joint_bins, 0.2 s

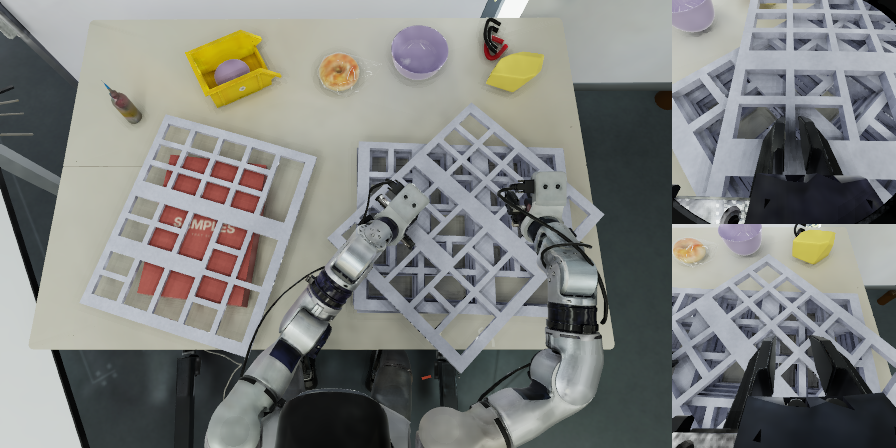R joints -64 -78 36 25 79 50 6, 406 -326 152, 77 3 -63, 3 -100 -1, 35. L joints -76 -15 -11 35 -6 65 -9, 393 -140 91, 54 -57 -62, -72 -69 1, 14. Camera 149 2 880, 26 1 -97, 1 -100 -1

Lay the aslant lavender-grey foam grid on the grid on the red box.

128 128 128 128 128 128 128 108 127 128 128 129 128 127 128 39
